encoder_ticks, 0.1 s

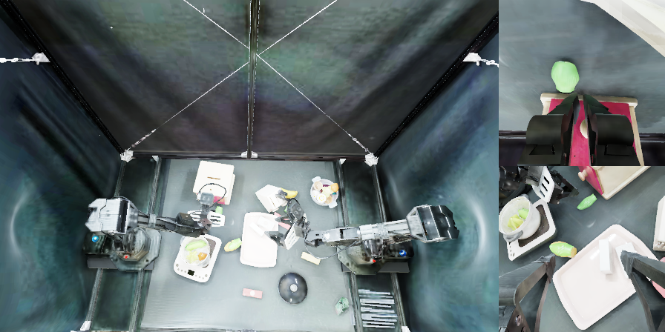R joints 3 -21 50 -76 23 116, 51 -87 185, 33 78 -54, 74 -56 -37, 69. L joints 5 4 42 52 45 -118, 143 162 42, 57 -11 -82, 12 99 -5, 2. Camera -203 10 1244, 43 -1 -90, 1 -100 1
2087,1810,2612,1186,2314,3370,69,2104,2093,2526,2637,2556,702,2

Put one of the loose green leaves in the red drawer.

2087,1810,2612,1186,2314,3370,69,2119,2127,2505,2647,2572,681,2
